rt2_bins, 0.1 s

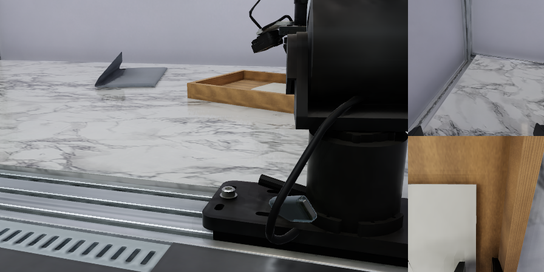R 462 -320 23, -1 0 -100, 93 -36 -1, 19. L 357 434 127, 94 30 -14, 31 -95 1, 94. Camera -315 -401 161, 91 31 -29, 32 -95 -2

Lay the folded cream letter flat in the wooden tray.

0 128 128 134 128 128 128 204 128 128 128 128 128 128 0
